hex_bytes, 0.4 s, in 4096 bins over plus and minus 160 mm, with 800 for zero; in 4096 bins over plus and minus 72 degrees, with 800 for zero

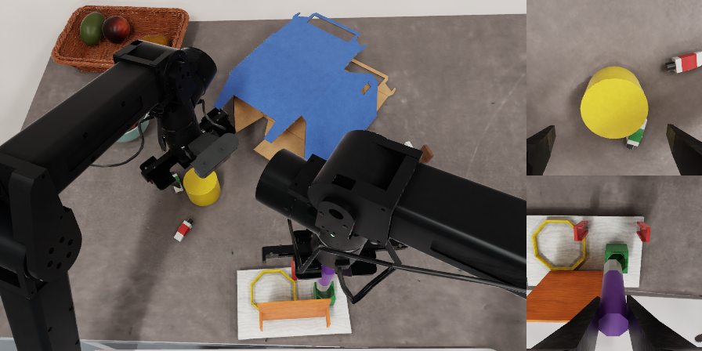R 58 545 166, -2 100 0, 100 2 6, 19. L -155 620 379, 0 100 1, -73 1 -68, 84. Camera 710, -5 87 50, 100 5 0

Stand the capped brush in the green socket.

7FA8027FB800800800F237F58027FD8008008000B4
